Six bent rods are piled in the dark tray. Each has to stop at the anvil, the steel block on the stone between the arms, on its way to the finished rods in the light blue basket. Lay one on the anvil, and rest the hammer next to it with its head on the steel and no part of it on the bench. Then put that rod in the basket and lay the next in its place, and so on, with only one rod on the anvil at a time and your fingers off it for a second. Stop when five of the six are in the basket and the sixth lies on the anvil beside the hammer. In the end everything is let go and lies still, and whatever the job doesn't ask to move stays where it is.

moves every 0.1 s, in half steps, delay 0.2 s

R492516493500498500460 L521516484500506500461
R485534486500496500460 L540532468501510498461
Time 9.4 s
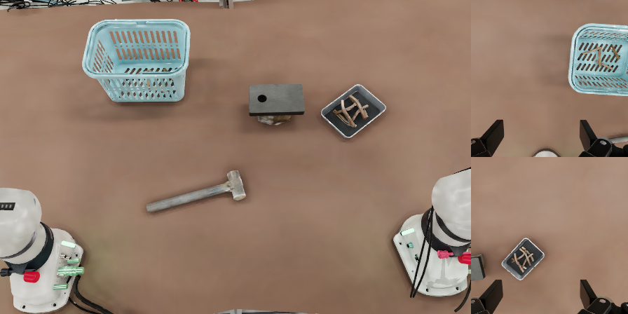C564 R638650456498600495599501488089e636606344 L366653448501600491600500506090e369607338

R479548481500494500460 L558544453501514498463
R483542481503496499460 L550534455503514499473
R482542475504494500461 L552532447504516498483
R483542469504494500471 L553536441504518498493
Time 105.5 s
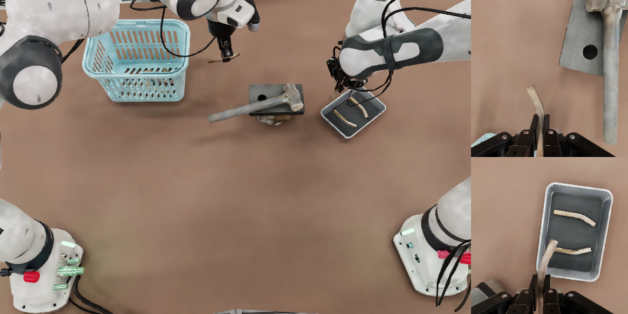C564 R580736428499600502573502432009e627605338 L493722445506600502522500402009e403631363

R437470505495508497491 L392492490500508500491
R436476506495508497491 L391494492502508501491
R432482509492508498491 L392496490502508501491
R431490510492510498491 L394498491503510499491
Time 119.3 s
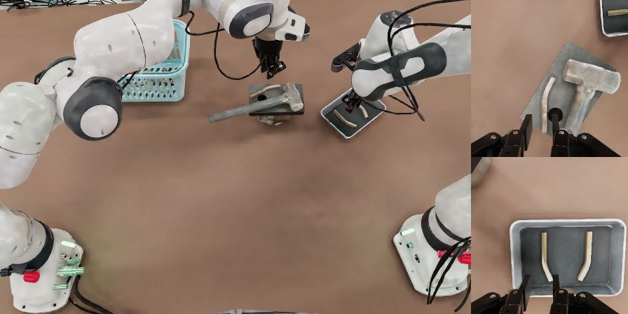C564 R594750419501600500578499563028e628605338 L526728435504600503552501415028e426655362

R498504503
R498504503
R498504503
R498504503
R498504503
R498504503
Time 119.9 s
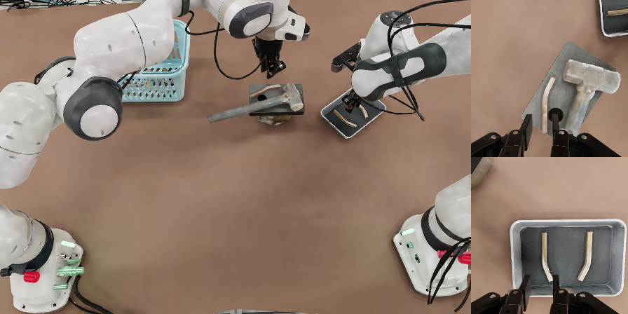C564 R594750419501600500578499563028e628605339 L526728436504600504552501415028e426655362

R498502503
R497502505
R497500505
R498500503
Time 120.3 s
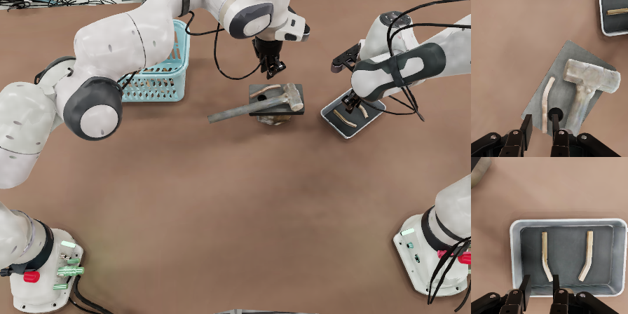C564 R594750419501600500578499563028e627605339 L526728435504600503552501414028e426655362

hold
hold
hold
hold
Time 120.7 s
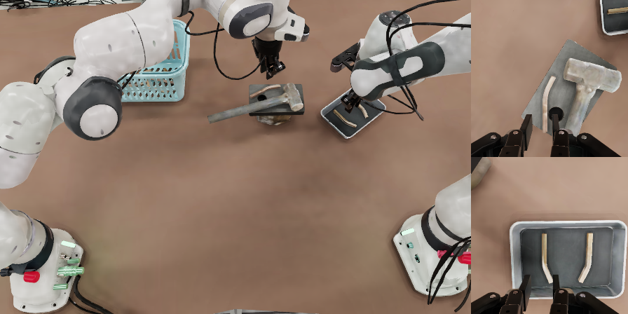C564 R594751419501600500578500563028e627605339 L526728435504600503552501415028e426655362

hold
hold
hold
hold
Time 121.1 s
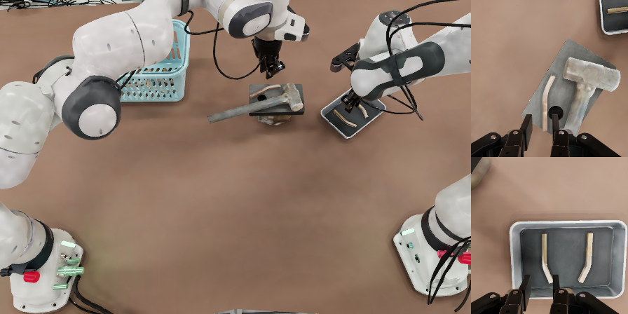C564 R594751419501600500578500562028e627605340 L526728435504600503552501414028e426654362

R496528507502498501500 L508530507502502497500
R491556516 L512556512504504493500
R491564516503498502500 L512564512503504495500
R493574512 L507570509504504498500
R494570510 L507566509
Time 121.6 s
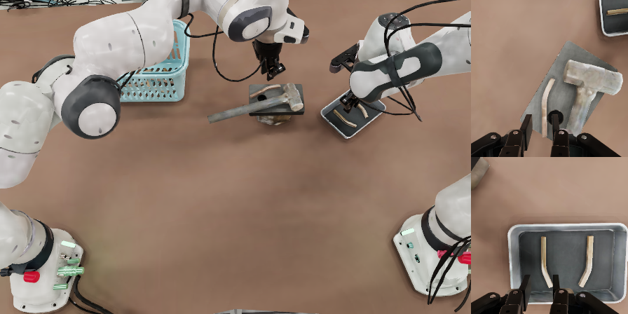C564 R593754420500600501578499562028e626606342 L526731436506600504551500414028e425655363

R495562509 L507562509
R497552510 L506554510
R498534511 L504540514504502500500
R499528509 L504534516
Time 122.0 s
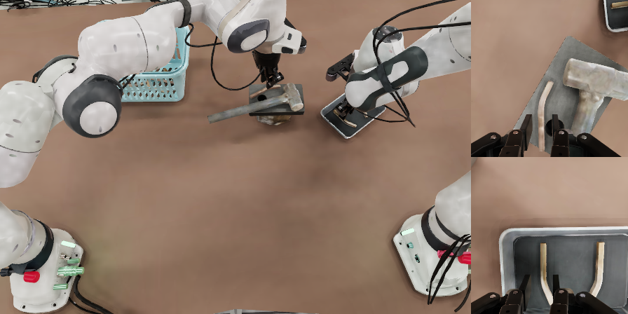C564 R592764421499600501578500562028e624609351 L527740435507600503550499413028e425656364

R500522507 L504530516
R500522504 L504530516505502499500
R500520504 L504530516504502500500
R502520501499496497500 L499528513
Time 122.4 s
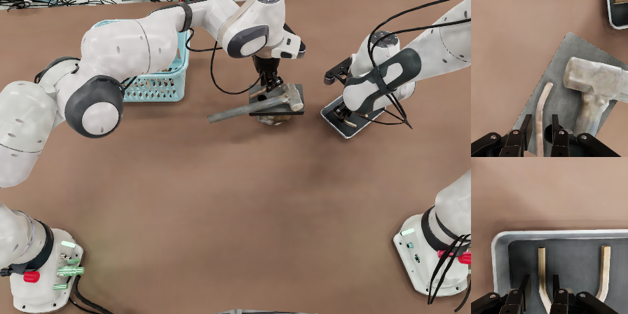C564 R592768421499600501578500562028e622612355 L527744435507600503550499413028e425657364

R504518498 L497526510503502502500
R505516496 L496524507504502505500
R504510498 L498520508
R503506499 L500514512
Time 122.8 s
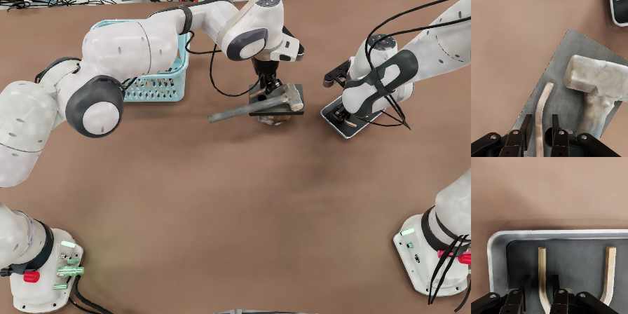C564 R592771421500600500578500563028e621613358 L526747435507600502549498413028e425658365

R503506499 L502512513
R503506499 L501512514
R503506499 L501512514
R503506499 L501512514
R503506499 L502510513
R503506499 L506506510
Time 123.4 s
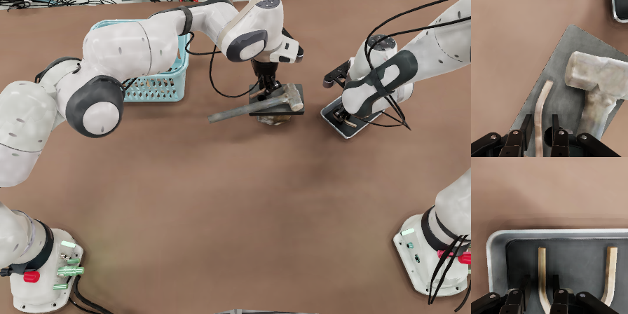C564 R592771421500600500578500563028e621613358 L526748435506600502549499413028e425658365

R503506499 L507506509
R503506499 L506506506
R503506499 L502506504
R503506499 L500506500
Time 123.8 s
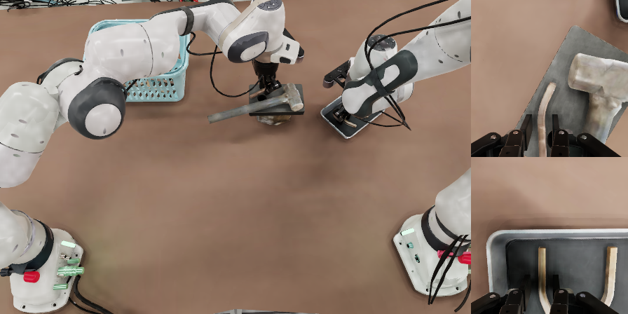C564 R592771421500600500578500563028e621613358 L526748436506600504548501412028e426659364

R503506499 L498506499
R503506499 L498506499
R503506499 L497506498
R503506499499498497472 L497506498497498501472
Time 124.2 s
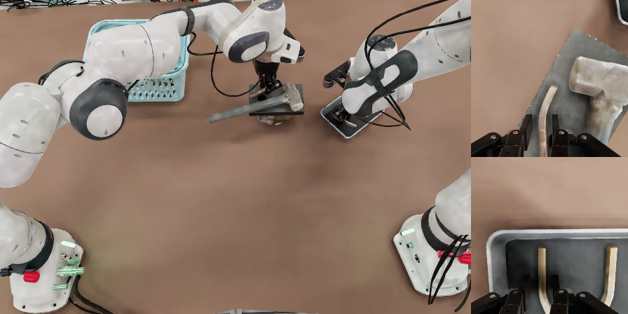C564 R592771421500600500578500563028e621613358 L527748436506600505548501413028e426660364

R503506499499498497472 L497506498497498501472
R505506499499498497475 L498506496497498501474
R508508498499498497485 L499506490497500501485
R508508498498498499493 L500506488497500501491
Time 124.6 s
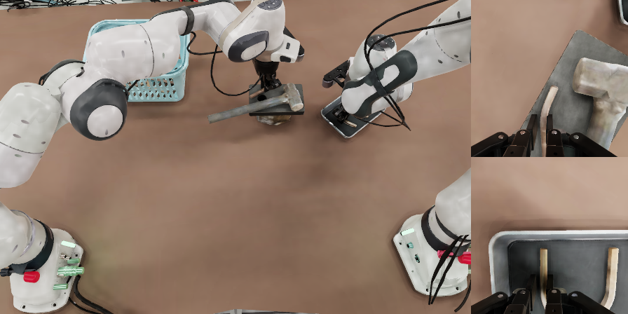C564 R591771421500600500578500563008e621613358 L526748437506600506549502413009e426660365

R508508498498498499493 L500506488497500501491
R508508498498498499493 L500506488497500501491
R508508498 L500506488
R508508498 L500506488
R508508498 L500506488
R508508498 L500506488
R508490498 L500488488
R508472498 L500470488
R508430498 L500430488
R508388498 L501388491
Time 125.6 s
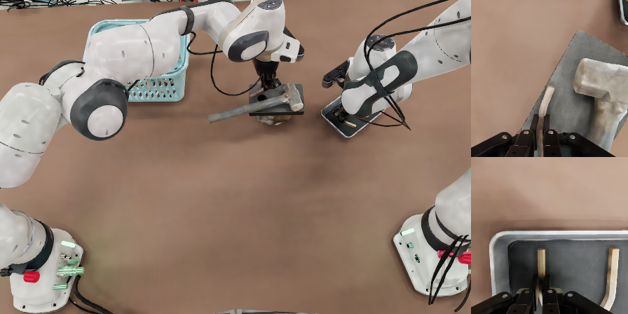C564 R591771421500600500578500563008e621613357 L526748437506600505549502413009e426660364

R505392499 L500394493
R503412495 L497416494
R501444487 L495446492
R502470480 L494470490
